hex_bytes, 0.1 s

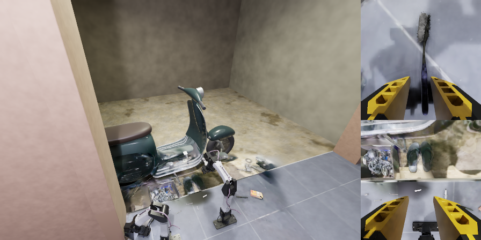R 248 1187 1129, -12 93 34, 95 0 31, 46. L -280 1444 748, 17 89 42, 93 0 -38, 36. Camera 1635, 0 49 87, 100 0 0

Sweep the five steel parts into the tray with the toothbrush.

8008008008008008008218008008008008008009D5
